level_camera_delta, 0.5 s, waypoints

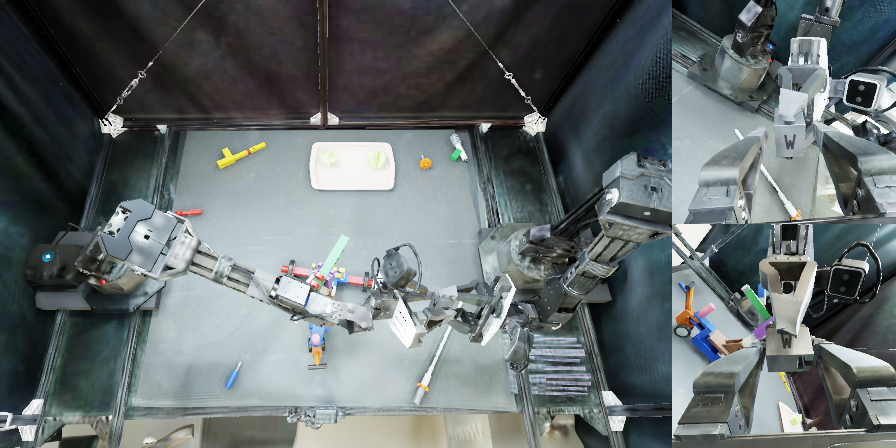R 204 762 189, -98 -17 4, 17 -83 53, 37. L 207 763 187, 94 30 18, 30 -48 -82, 44. Camera 974, 1 91 42, 100 -2 0

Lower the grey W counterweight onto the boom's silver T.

R500500500500500500463 L500501500500500500456
